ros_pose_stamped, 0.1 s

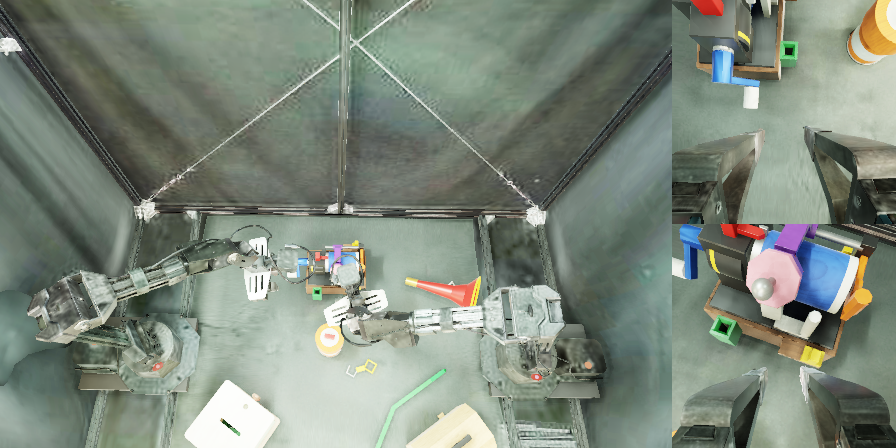R 132 -21 111, 56 16 -81, 34 -94 5, 26. L 163 165 142, 3 -36 -93, -100 -7 -1, 32. Camera -229 12 1245, 45 0 -89, 2 -100 1
right_pose: {position: {x: 0.1319, y: -0.0215, z: 0.1111}, orientation: {x: -0.937, y: -0.171, z: -0.303, w: 0.031}}
right_gripper: {position: 0.0256}
left_pose: {position: {x: 0.1631, y: 0.1649, z: 0.1419}, orientation: {x: 0.717, y: -0.672, z: 0.138, w: 0.123}}
left_gripper: {position: 0.0318}

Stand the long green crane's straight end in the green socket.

right_pose: {position: {x: 0.1253, y: -0.0272, z: 0.1079}, orientation: {x: -0.930, y: -0.230, z: -0.285, w: 0.032}}
right_gripper: {position: 0.0260}
left_pose: {position: {x: 0.1295, y: 0.1783, z: 0.1603}, orientation: {x: 0.709, y: -0.684, z: 0.129, w: 0.112}}
left_gripper: {position: 0.0317}
